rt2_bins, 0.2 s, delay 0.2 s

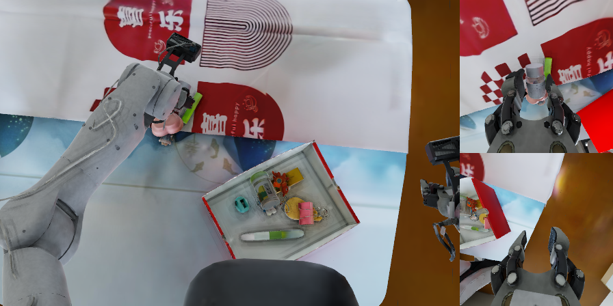R 377 -355 193, 48 15 -87, 29 -96 0, 46. L 551 175 59, 27 -11 -95, -38 -92 0, 39. Camera 189 32 1287, 19 2 -98, 8 -100 0

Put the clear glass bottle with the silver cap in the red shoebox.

0 128 128 128 128 128 128 158 129 128 129 128 127 128 255
